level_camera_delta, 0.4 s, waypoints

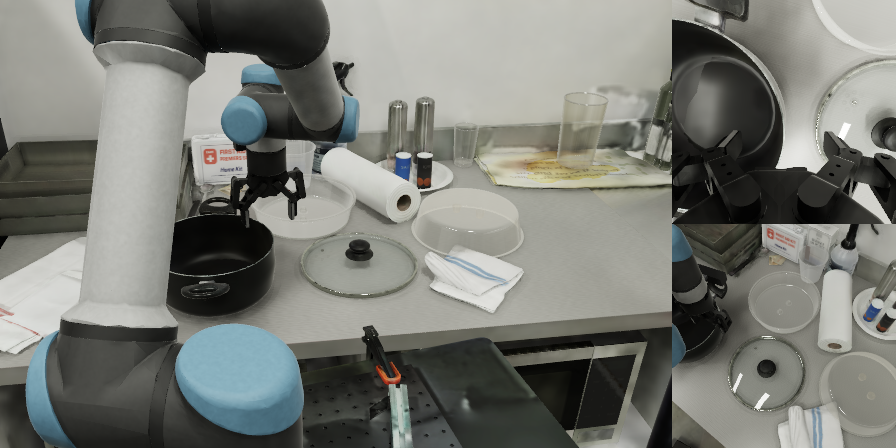R -131 602 1134, 0 100 -1, 93 1 37, 85. Camera 734, 0 47 88, 100 0 0

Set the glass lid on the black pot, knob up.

R618519527501531500499
